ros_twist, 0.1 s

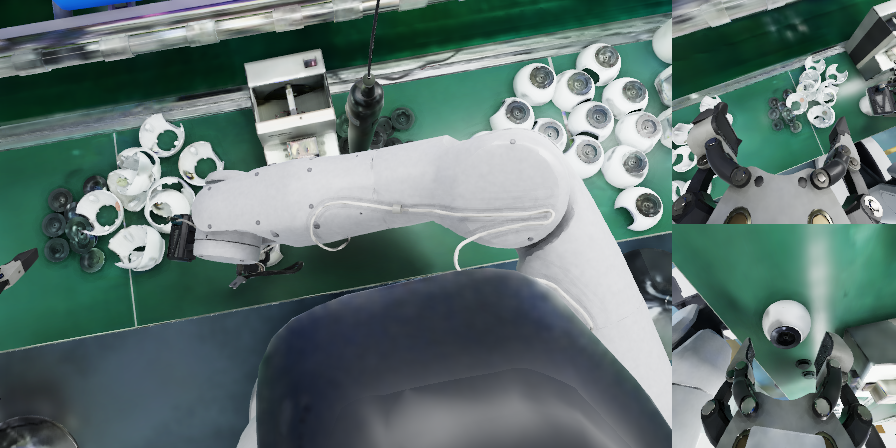R 314 125 44, 0 0 -100, 97 -26 0, 87. L 355 449 229, 76 -29 -59, -38 -93 -3, 121. Camera 191 24 902, 15 -3 -99, -18 -98 0

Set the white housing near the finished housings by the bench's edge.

right_twist: {linear: {x: -0.003, y: -0.004, z: -0.043}, angular: {x: 0.00, y: 0.00, z: 0.00}}
right_gripper: {position: 0.088}
left_twist: {linear: {x: 0.000, y: 0.000, z: 0.000}, angular: {x: 0.00, y: 0.00, z: 0.00}}
left_gripper: {position: 0.121}
